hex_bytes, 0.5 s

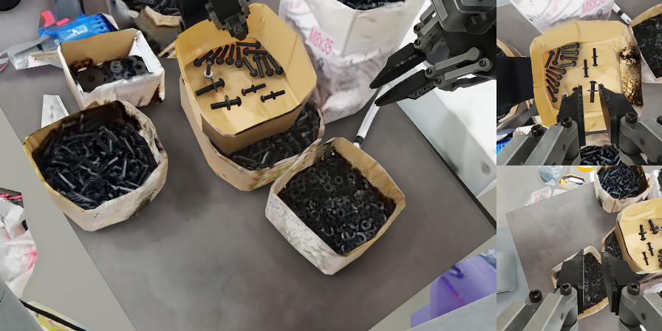R 182 548 335, -57 81 -13, -23 -1 97, 18. L 52 627 454, 31 94 14, 41 0 -91, 14. Camera 860, 9 90 42, 99 -10 0

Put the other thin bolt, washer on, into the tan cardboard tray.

done
